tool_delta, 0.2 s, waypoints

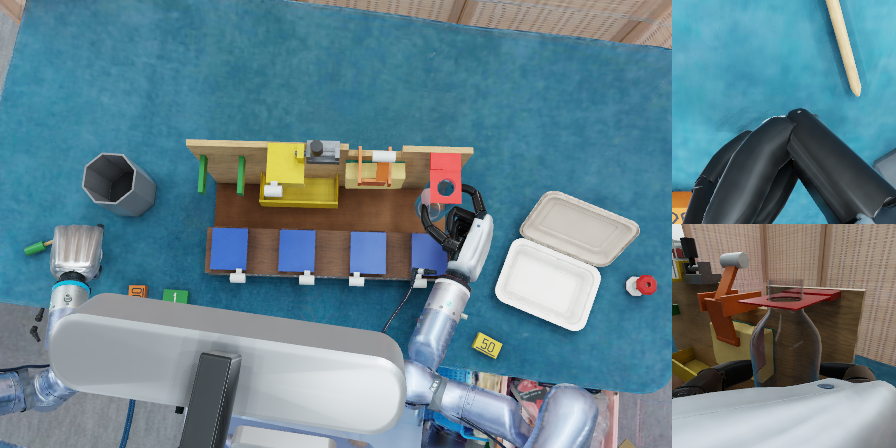R 172 928 204, -55 -1 84, 84 1 55, 55, tips -19 88 125, -34 129 146, -35 76 91, -47 74 74, -60 69 60. L -455 1092 135, 7 100 1, 0 -1 100, 42, tips 10 91 124, 30 122 148, 31 83 91, 43 85 73, 56 79 58. Camera 1107, 0 98 17, 100 0 0

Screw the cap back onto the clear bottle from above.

R500500500500500500484t500500501 L504499498501479501506
